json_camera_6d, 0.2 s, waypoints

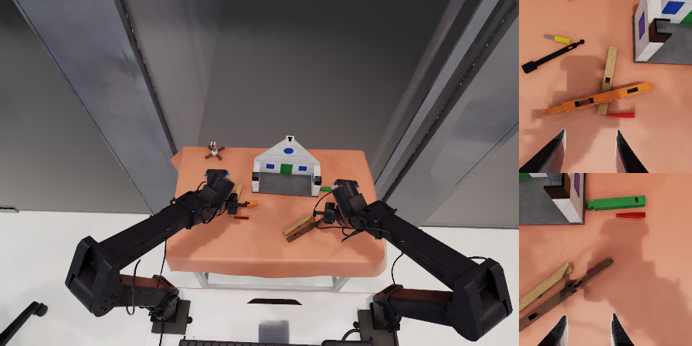R 237 128 953, -3 8 100, 99 11 2, 30. L -114 90 960, 8 -1 100, 100 3 -8, 38. Camera 991, 0 -57 -82
{"right": {"position": [0.237, 0.128, 0.953], "rotation": [0.104, -0.991, 0.087, 0.994, 0.106, 0.020], "gripper": 0.030}, "left": {"position": [-0.114, 0.090, 0.960], "rotation": [0.026, -1.000, -0.009, 0.996, 0.026, -0.084], "gripper": 0.038}}

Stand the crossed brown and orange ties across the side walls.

{"right": {"position": [0.226, 0.135, 0.965], "rotation": [0.282, -0.950, 0.130, 0.959, 0.275, -0.075], "gripper": 0.029}, "left": {"position": [-0.114, 0.089, 0.971], "rotation": [-0.143, -0.990, -0.005, 0.990, -0.144, 0.010], "gripper": 0.038}}
